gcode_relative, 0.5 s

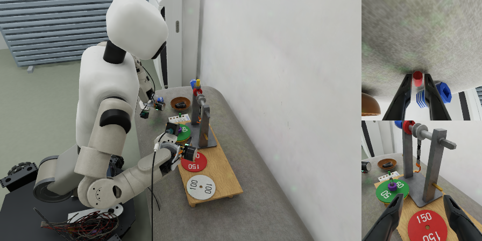R 197 -146 243, 60 78 -20, 80 -61 2, 46. L 184 331 4, 34 38 -86, -75 66 -1, 10. Camera 41 -712 827, 19 73 -66, 97 -25 0

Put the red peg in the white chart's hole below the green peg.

T2 G91 G1 X0.0 Y-0.4 Z25.3 A0.0 B0.0 C0.0 S0.0
